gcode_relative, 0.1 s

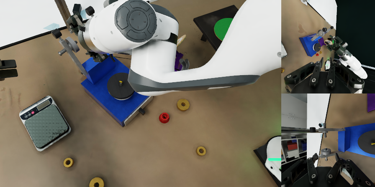R 588 3 304, 65 27 -72, -68 -22 -70, 74. L 496 179 395, 1 -91 -42, 1 -42 91, 30. Camera 136 4 788, 39 -18 -90, -42 -91 0

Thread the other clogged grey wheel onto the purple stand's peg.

T1 G91 G1 X0.0 Y2.7 Z0.9 A-0.6 B-0.5 C0.6 S73.8
T2 G91 G1 X0.0 Y0.0 Z0.0 A0.0 B0.0 C0.0 S30.1
